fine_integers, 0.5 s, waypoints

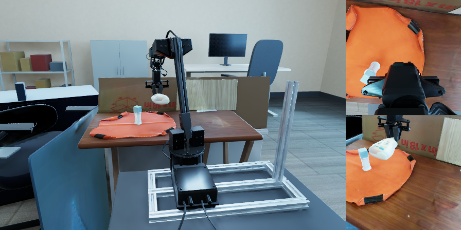R 370 61 111, 0 0 -100, 13 -99 -1, 11. Camera -575 108 316, 95 -11 -30, -12 -99 1
37023,6070,11147,-31300,-2040,38,1145

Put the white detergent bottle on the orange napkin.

36364,4203,5562,-31327,-1893,50,0
